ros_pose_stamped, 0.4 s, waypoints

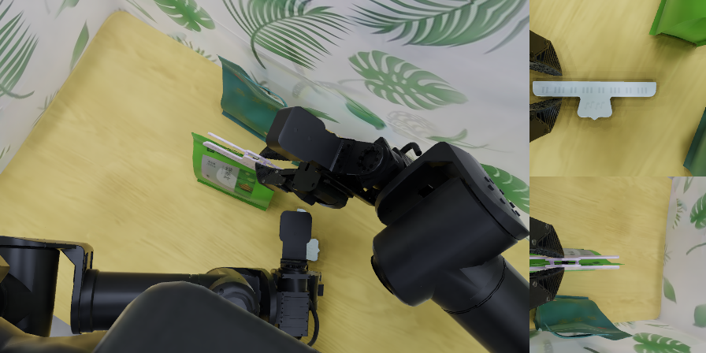R 290 108 263, -8 61 -79, 99 14 0, 12. L 179 -30 18, 17 -1 -99, 46 -88 9, 29. Camera 163 31 987, 15 9 -98, 52 -85 0
right_pose: {position: {x: 0.2904, y: 0.1085, z: 0.2631}, orientation: {x: -0.623, y: -0.713, z: -0.211, w: 0.244}}
right_gripper: {position: 0.0120}
left_pose: {position: {x: 0.1788, y: -0.0301, z: 0.0178}, orientation: {x: 0.967, y: 0.240, z: 0.081, w: 0.024}}
left_gripper: {position: 0.0287}

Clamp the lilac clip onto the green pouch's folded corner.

right_pose: {position: {x: 0.2906, y: 0.1083, z: 0.2631}, orientation: {x: -0.622, y: -0.713, z: -0.212, w: 0.244}}
right_gripper: {position: 0.0000}
left_pose: {position: {x: 0.1807, y: -0.0310, z: 0.0125}, orientation: {x: 0.967, y: 0.239, z: 0.081, w: 0.025}}
left_gripper: {position: 0.0301}
